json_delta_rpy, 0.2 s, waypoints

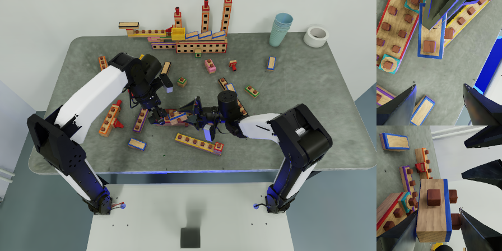R 298 26 132, 14 97 -21, 21 18 96, 43. L 264 99 171, -7 -24 -97, -89 -42 17, 52. Camera -125 -9 823, 48 1 -88, -1 -100 -1

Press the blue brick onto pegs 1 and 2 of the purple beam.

{"right": {"position": {"x": -11.7, "y": 12.9, "z": 1.7}, "rotation": {"roll": -1.1, "pitch": -4.4, "yaw": 4.1}, "grip": 0.00}, "left": {"position": {"x": -0.1, "y": 0.0, "z": -0.1}}}
